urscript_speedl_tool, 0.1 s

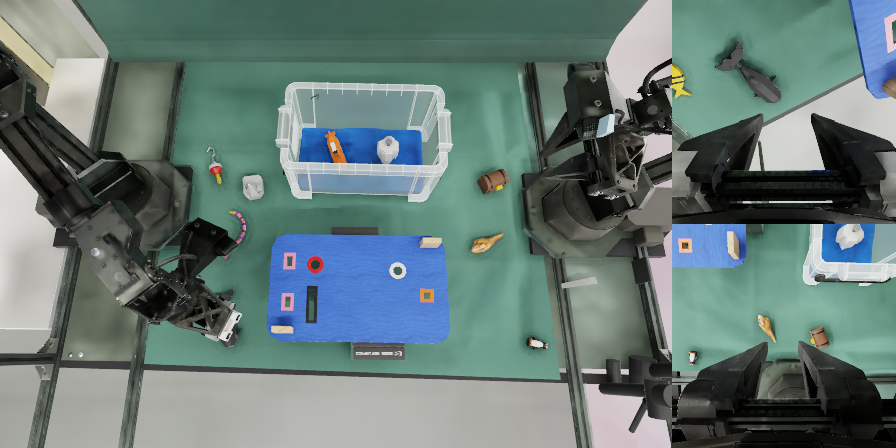R 304 562 269, -42 91 1, 1 0 100, 30. L -212 714 69, 20 98 -5, 88 -20 -42, 45. Camera 873, -1 95 30, 100 1 0

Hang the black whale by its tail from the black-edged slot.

speedl(in_tool([-0.008, 0.003, -0.002, 0.00, 0.04, 0.02]), a=5) # right
rq_move(153) # right
speedl(in_tool([-0.023, -0.022, 0.062, 0.17, 0.01, -0.59]), a=5) # left
rq_move(98) # left
